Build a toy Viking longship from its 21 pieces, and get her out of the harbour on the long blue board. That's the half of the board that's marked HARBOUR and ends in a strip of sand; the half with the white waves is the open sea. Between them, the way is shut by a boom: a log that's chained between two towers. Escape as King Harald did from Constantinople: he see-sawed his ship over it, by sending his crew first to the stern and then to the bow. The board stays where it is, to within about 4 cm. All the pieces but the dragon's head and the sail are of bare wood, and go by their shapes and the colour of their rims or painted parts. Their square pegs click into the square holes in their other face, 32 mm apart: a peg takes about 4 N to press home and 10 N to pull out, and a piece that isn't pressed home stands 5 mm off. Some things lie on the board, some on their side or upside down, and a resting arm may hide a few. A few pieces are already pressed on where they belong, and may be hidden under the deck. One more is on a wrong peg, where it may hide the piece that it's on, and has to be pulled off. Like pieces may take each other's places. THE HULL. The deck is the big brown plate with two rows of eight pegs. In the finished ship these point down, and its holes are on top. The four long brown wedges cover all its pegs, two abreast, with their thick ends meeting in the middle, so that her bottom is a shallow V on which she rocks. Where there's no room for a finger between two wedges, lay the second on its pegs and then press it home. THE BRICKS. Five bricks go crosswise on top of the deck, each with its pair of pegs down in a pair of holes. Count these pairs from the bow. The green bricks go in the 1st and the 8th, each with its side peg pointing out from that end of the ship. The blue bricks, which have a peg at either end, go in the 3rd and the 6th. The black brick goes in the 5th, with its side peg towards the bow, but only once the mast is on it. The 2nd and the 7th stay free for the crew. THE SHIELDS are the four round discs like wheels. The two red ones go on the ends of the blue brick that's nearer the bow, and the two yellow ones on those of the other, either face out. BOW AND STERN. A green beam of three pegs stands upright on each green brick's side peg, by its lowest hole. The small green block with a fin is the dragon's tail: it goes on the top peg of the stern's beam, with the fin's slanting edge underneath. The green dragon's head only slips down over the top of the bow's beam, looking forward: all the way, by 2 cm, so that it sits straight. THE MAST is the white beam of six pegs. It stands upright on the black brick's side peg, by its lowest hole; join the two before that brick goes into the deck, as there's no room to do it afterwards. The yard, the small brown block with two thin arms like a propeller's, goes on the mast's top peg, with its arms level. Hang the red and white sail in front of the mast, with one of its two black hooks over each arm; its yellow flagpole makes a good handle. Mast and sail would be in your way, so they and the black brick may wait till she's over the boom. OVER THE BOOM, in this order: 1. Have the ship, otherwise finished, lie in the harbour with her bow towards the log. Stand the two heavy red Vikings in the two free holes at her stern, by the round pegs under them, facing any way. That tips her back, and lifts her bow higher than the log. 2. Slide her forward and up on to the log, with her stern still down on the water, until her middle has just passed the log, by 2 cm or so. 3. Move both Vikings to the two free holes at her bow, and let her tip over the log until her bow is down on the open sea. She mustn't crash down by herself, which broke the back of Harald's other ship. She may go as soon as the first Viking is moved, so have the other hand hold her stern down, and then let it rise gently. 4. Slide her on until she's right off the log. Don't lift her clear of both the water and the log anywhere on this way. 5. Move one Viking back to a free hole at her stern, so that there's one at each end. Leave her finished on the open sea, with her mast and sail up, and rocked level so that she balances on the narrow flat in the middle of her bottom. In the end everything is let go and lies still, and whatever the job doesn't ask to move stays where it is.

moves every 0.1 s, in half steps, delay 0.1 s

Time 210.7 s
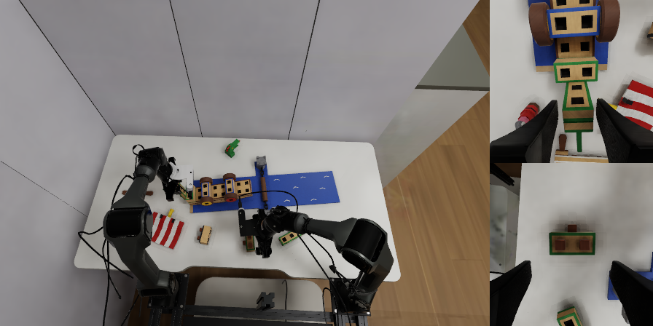C561 R510761312477597498493500600087 L439747356514599502506501400041

R493500502
R495498503
hold
hold
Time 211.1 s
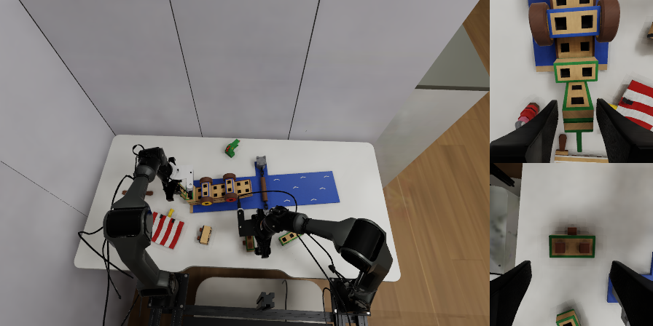C561 R509761312477597498492500600087 L439747356514599502506501400041

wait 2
R493518499
R484534499
R482544500500498500500
R482546500
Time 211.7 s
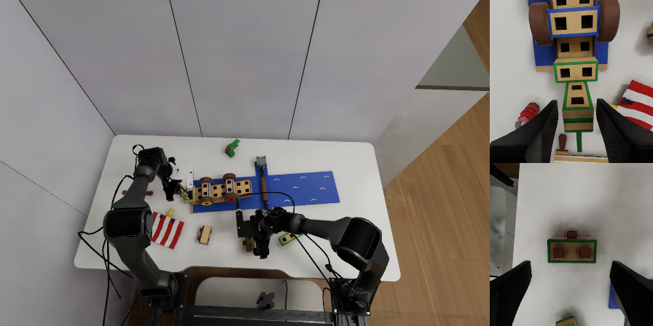C561 R508764312477597498492500600087 L439747356514599502506501400041

R484544499
R486542501
R492528500
R494512500
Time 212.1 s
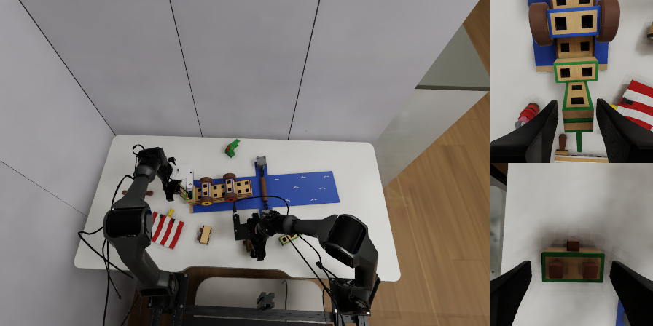C561 R505772311477597498491500600087 L439747356514599502506501400041

R497502500501500501462
R500500500501500501462
R500500500500500500477
R503500500500500500488
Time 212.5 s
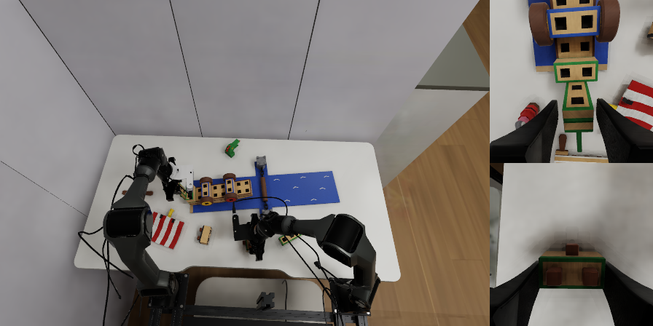C561 R505773312476597499491499600063 L439747356514599502506501400041

R504500498500500500488
R504500498500500500488
R504474498 L525486508510498498514
R504448498 L549470517521494497514
R517414517501510501490 L593454524535490494507
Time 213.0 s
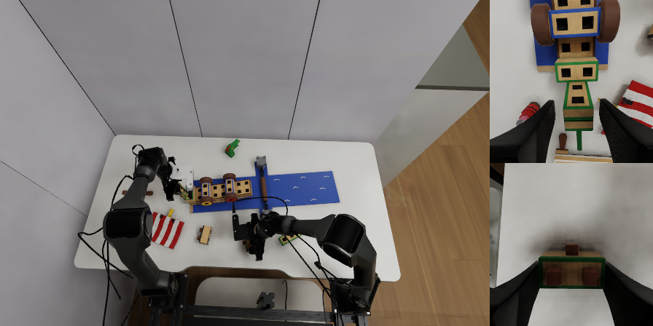C561 R505771312476597499491499600063 L440745356514599504507503400051

R528390538503520505490 L630446525543488488500
R552378568509536511490 L658458515541486478500
R572376591512550516490 L670470504538484472500
R592380592514556518490 L674490489531482466500
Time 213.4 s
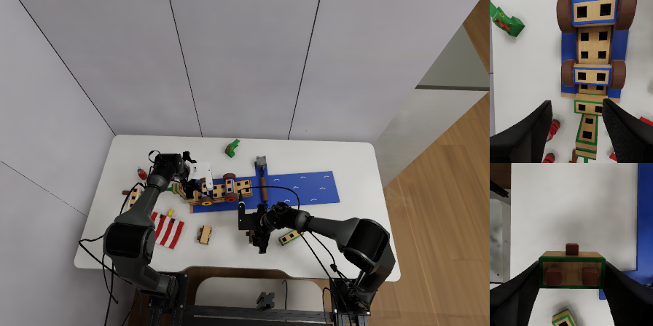C561 R509754318471596504504497600063 L460737359518595527513525404054

R607386584514558518490 L673502477523482462500
R622392568514560518490 L666512461516484458500
R628396558515562516490 L663518450512484457500
R634400545515562516490 L655520432507486456500
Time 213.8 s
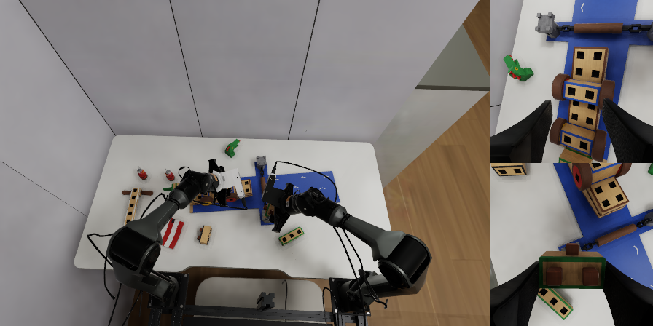C561 R526734333465591524538491592063 L488738354532586540526533409054

R637402536517562517490 L650522419503488454500
R619420520514552515490 L638530406495490455500
R598438510512544511490 L629538398490490457500
R561466504506526505490 L614556390486492461500
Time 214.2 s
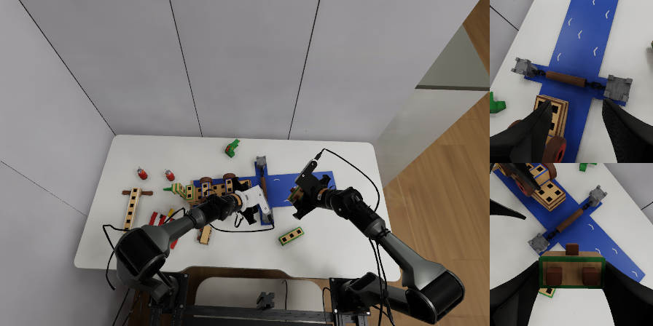C561 R546718339466584543566488574063 L513741340550575544537527411054

R533488500503514503490 L602568385482492466500
R515498498 L581586388480492474500
R510500498 L566600393478496483500
R508498500 L544592411482498490500
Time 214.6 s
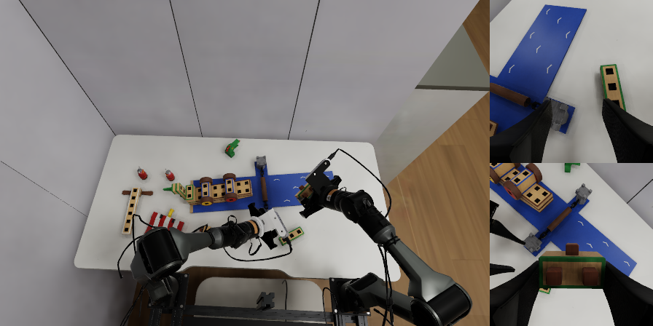C561 R550716338468582547572489569063 L529752321560570538544511411054

R508496500 L528578429485496492500
R507498501 L514546457493498496500
R504498501 L505524480
L498512493
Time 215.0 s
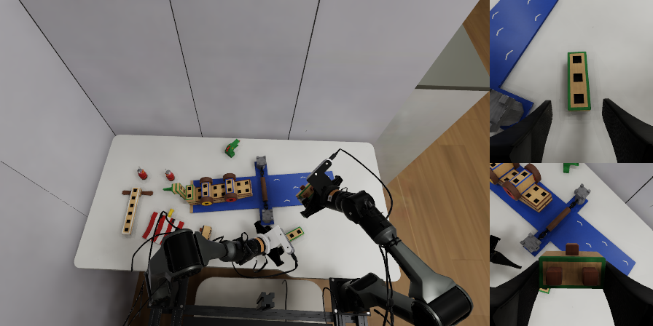C561 R551715338468582548572488568063 L534763311562571534545503411054

L497510497
L496510496
L496510496
L497508497
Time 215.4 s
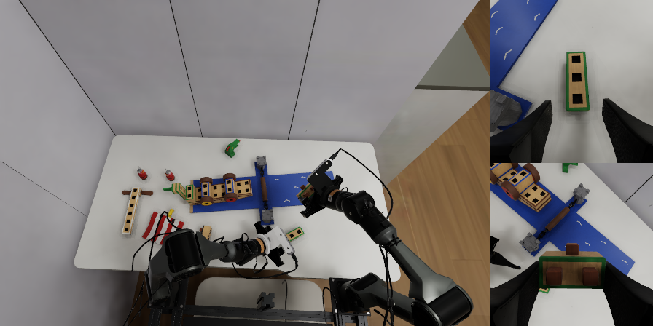C561 R551715339469582548573488568063 L534763310562571534545502411054

L499506499
hold
hold
hold
